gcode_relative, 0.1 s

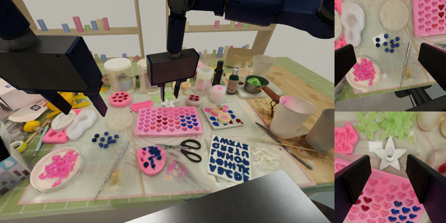R 550 -147 56, 20 1 -98, 8 -100 0, 47. L 426 107 154, 24 -9 -97, -35 -94 0, 86. Base. Head -16 42. Camera 112 -15 385, 72 -20 -67, -28 -96 -1

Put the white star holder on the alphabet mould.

T1 G91 G1 X0.0 Y0.0 Z0.0 A0.0 B0.0 C0.0 S44.1
